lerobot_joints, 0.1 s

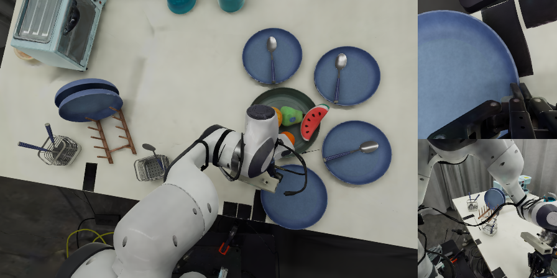R joints 7 32 -34 -119 1 117 -3, 374 -255 33, -55 -4 -83, 35 90 -28, 4. Camera 421 -205 926, 13 15 -98, -2 -99 -15
{"j1.pos": 7.4, "j2.pos": 32.0, "j3.pos": -34.4, "j4.pos": -118.9, "j5.pos": 1.2, "j6.pos": 117.3, "j7.pos": -3.1, "grip.pos": 5}

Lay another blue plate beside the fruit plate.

{"j1.pos": 6.4, "j2.pos": 32.4, "j3.pos": -33.7, "j4.pos": -117.9, "j5.pos": 2.1, "j6.pos": 116.5, "j7.pos": -4.8, "grip.pos": 0}
